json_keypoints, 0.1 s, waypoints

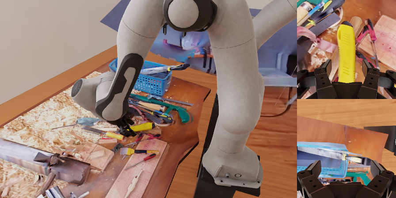R 326 -227 300, -2 0 -100, -100 0 2, 85. L 387 194 42, -44 -36 -82, -52 85 -9, 54. Camera 86 837 808, 25 -72 -65, -94 -33 0
{"right": {"points": [328.1, -227.0, 419.6, 378.0, -226.9, 298.5, 273.1, -226.9, 300.7]}, "left": {"points": [439.5, 237.3, 141.0, 367.2, 225.5, 39.0, 405.9, 162.7, 45.7]}}

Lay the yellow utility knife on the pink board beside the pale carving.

{"left": {"points": [440.7, 237.4, 142.4, 367.9, 225.9, 40.7, 406.6, 162.8, 47.2]}}
